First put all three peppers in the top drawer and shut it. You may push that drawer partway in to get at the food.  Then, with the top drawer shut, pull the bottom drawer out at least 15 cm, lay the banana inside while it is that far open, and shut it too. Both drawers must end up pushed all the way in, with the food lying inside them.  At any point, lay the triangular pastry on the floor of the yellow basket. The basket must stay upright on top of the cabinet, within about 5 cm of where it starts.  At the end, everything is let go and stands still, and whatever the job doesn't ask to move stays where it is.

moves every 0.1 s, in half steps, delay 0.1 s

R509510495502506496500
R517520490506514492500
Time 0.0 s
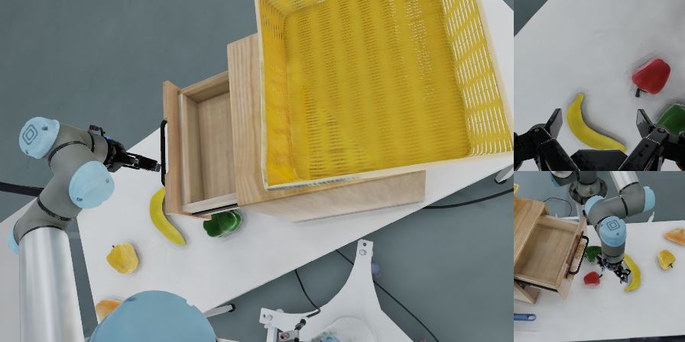C562 R337677305494600507403492525088

R532538481511528483500
R544550471516540476500
R556564464523552470500
R566574460529560466500
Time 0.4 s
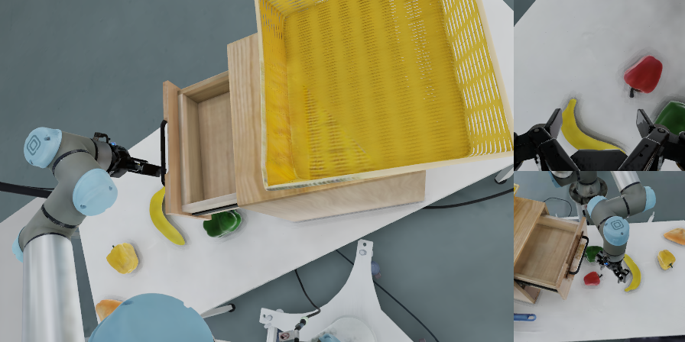C562 R340682303501599511406497534088

R570582462535564467500
R573586465540566467500
R567584473543564470500
R561582482542560472500
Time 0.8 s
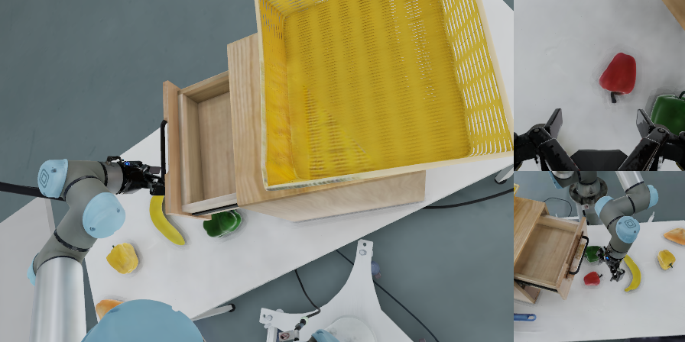C562 R348692298519596521418504557088

R551570493535548478500
R539564499528536484500
R525544502519522490500
R514528502511512494500
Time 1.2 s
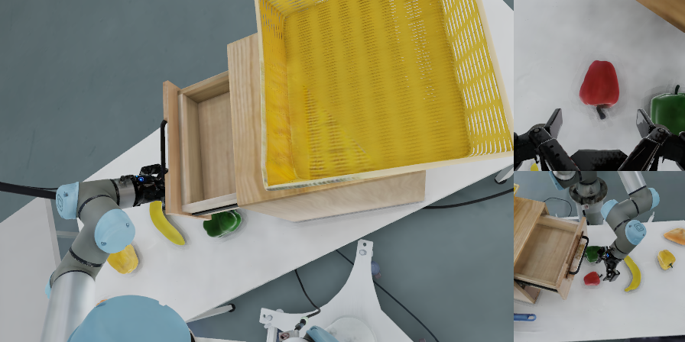C562 R355700297534589529432502574088

R508516501505506498500
R504508502
hold
hold
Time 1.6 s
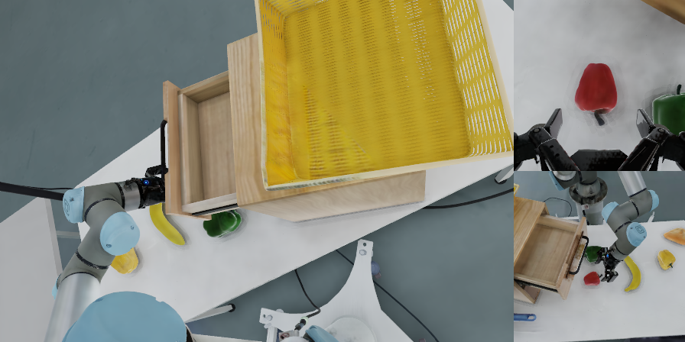C562 R356703297536588531435500576088

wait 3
R508518507
R516538513
R526562521
R534580529
R532576528
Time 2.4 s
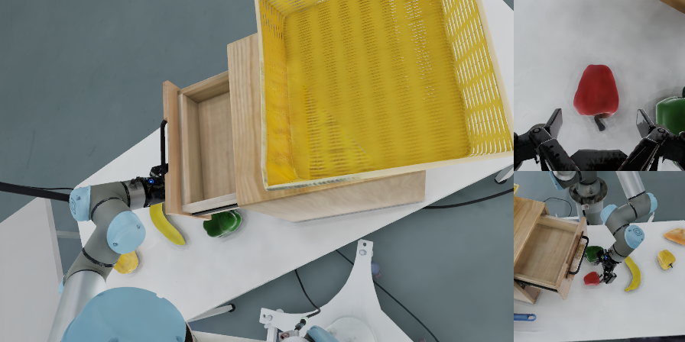C562 R358707298536588531435500576088

R529568525
R519546516500500500460
R513530510500500500460
R507516505500500500460
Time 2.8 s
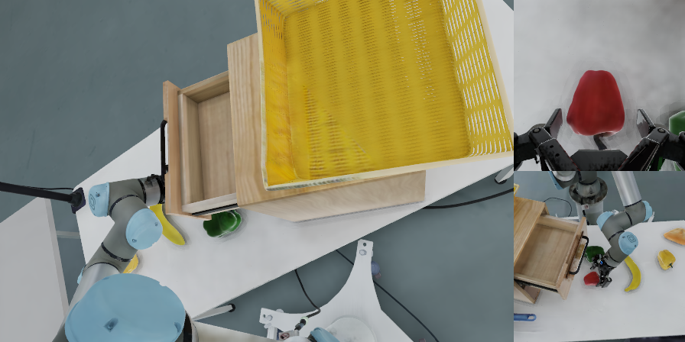C562 R361715301536588531435500576088

R504508502
R502500501500500500460
R500496500500500500460
R501498498500500500460
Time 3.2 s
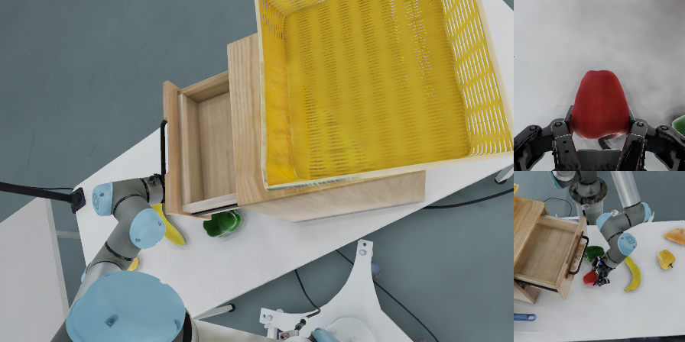C562 R362716302536588531435500576059

R501498498500500500460
R501498498500500500460
hold
R497476497
R494456493
R484414491500506500490
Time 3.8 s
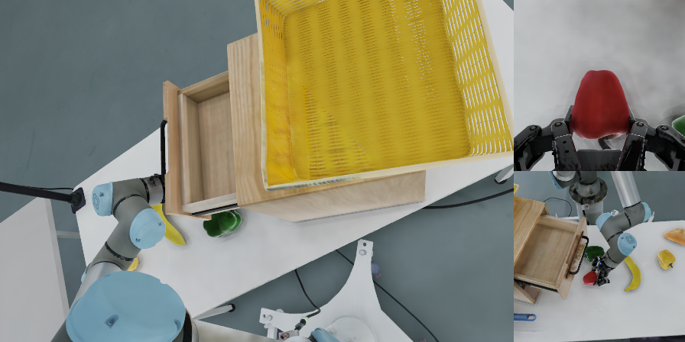C562 R362716302537588531436500576059

R473376491499510502490
R462340493499516502490
R455312494499522502490
R450294495499524502490
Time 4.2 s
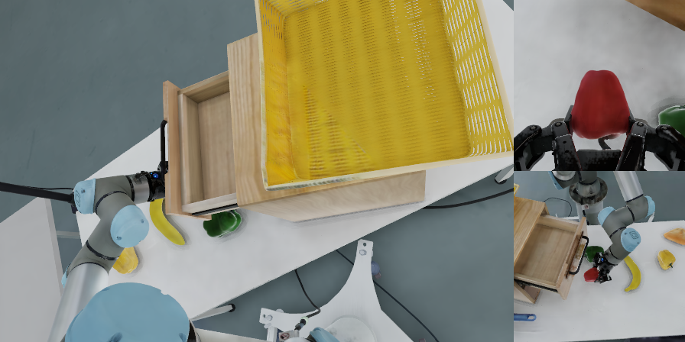C562 R360704301538588529438500579059

R450282497499526502490
R454276496499526502490
R460272499499528502490
R482274501499528502490
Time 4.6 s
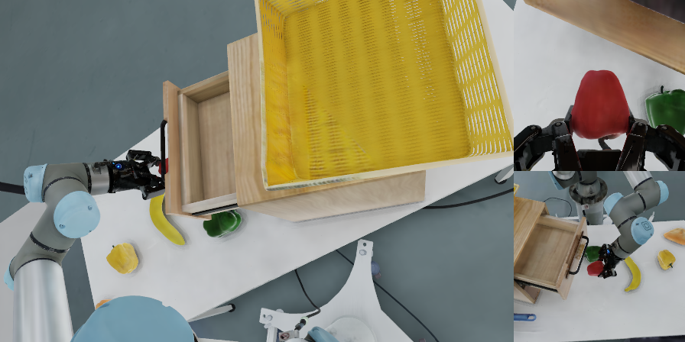C562 R354679301540588525447500585059

R502276505500528500490
R546290510500530500490
R585304515500530500490
R626338519500530500490
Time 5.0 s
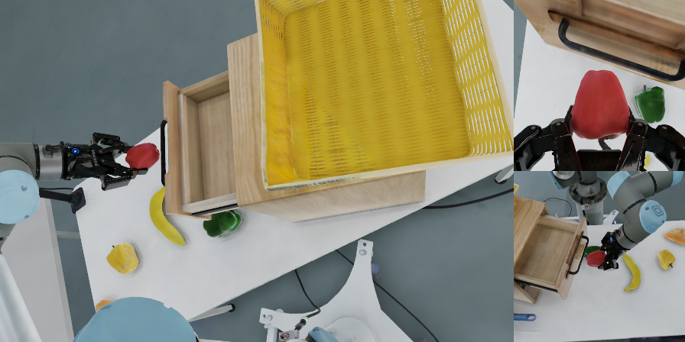C562 R353653302543588520457501590059

R659368524502532501490
R684416526503532499490
R700456528503532499490
R700510528501530498490
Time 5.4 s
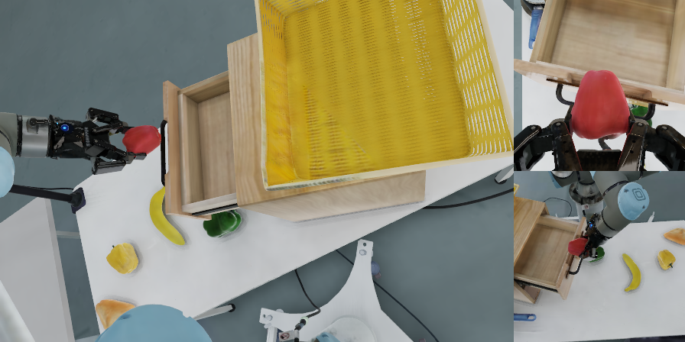C562 R370638305545588514470500595059

R697554526502530496490
R676592524501522498490
R660616522501514498490
R641616519500508500490
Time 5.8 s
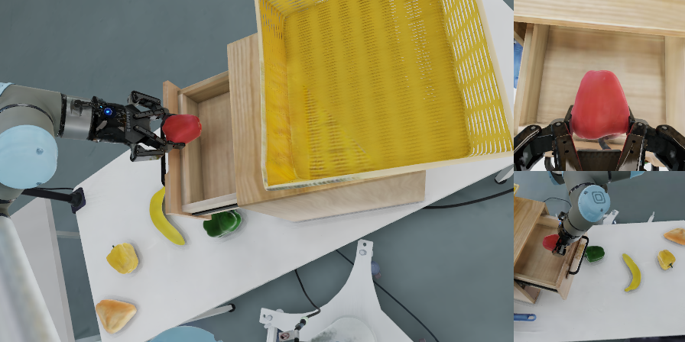C562 R394642309548587509481500598059

R629608516
R609590512
R591574509
R569554506
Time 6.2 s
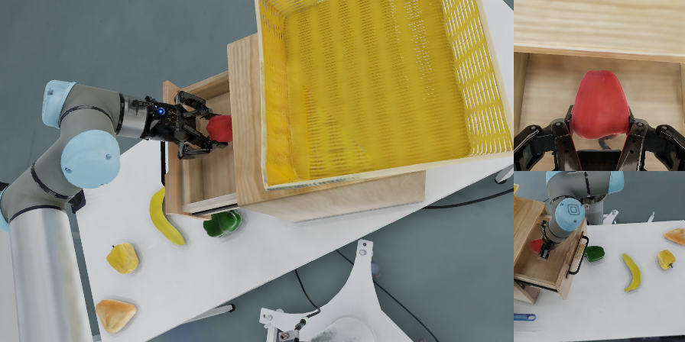C562 R409656311548587507484501599059

R550540503
R532524502502500501514
R519512501502500501513
R509504499502500501513
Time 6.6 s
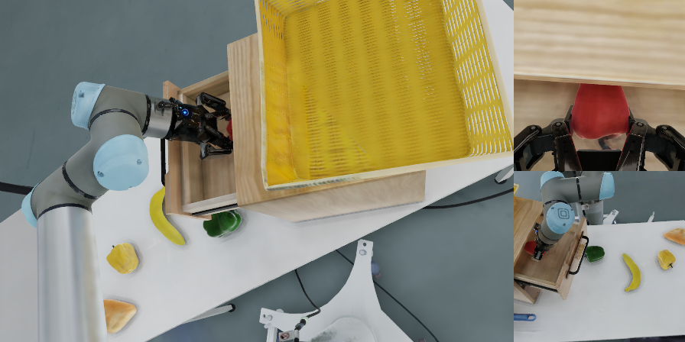C562 R416662312548587507484501599059

R504500500500500500513
R503498499500500500512
hold
hold
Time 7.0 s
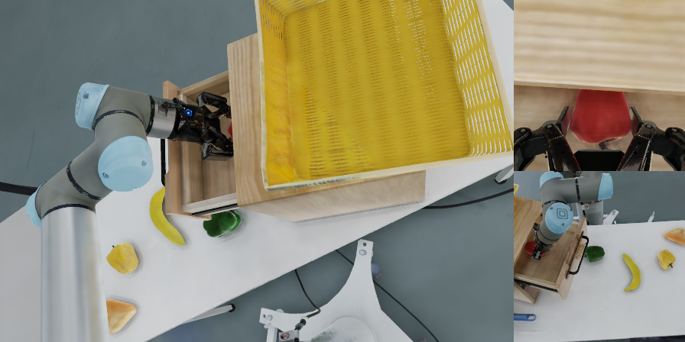C562 R417663312548587508484500599072

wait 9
R487482499
R477462497
R462440493
R449422488500498500500
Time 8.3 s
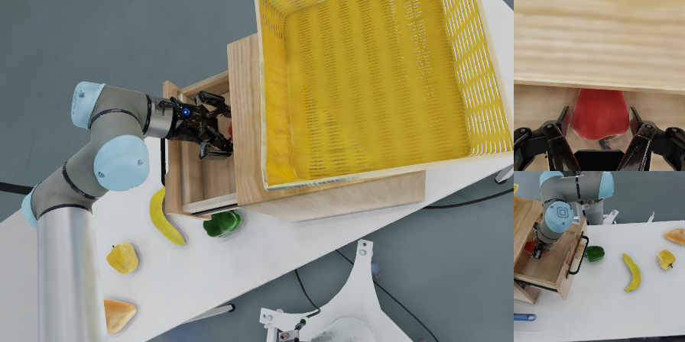C562 R416660312548587508484500599072

R419408471497492501516
R391400455494486504516
R360404434493482506516
R337412418491478507516
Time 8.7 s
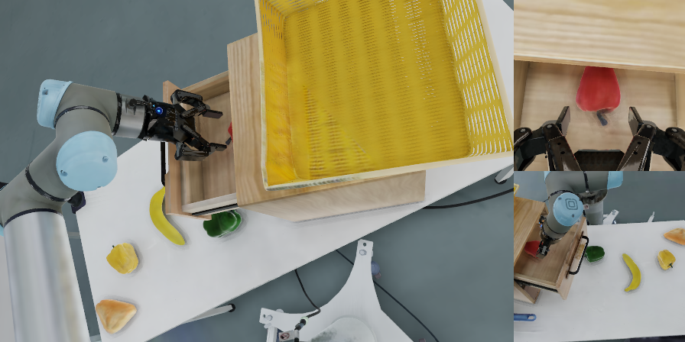C562 R407650309547588508481501598078

R321438405491478507500
R312464395491476507500
R323506393491476507500
R337540392491476507500
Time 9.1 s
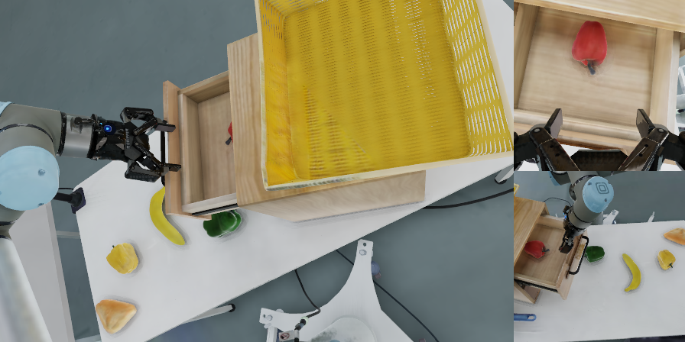C562 R387642299544589509472504596088

R370590395491476507500
R402630397491476507500
R435664400491476505500
R462686402491474505500
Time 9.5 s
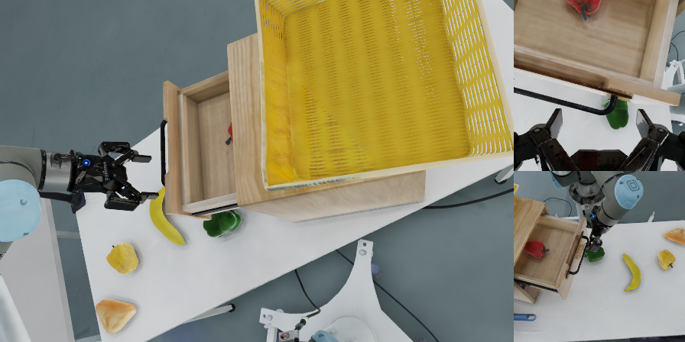C562 R370651286541591510463507592088

R484700407491474505500
R498708410491474505500
R511706420491476505500
R518702430493476506500
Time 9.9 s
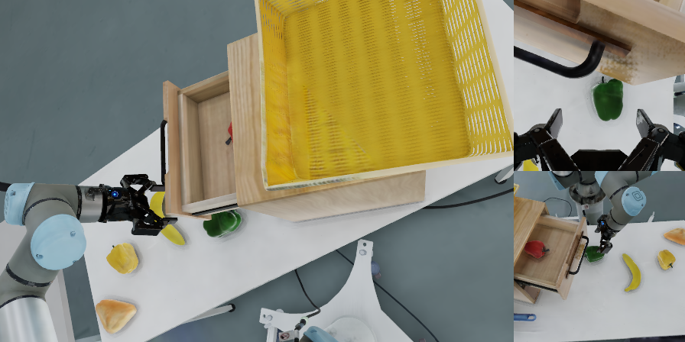C562 R366674275537592511453509588088

R523670449494482504500
R524638467496486505500
R519594480497490503500
R513560488497494501500
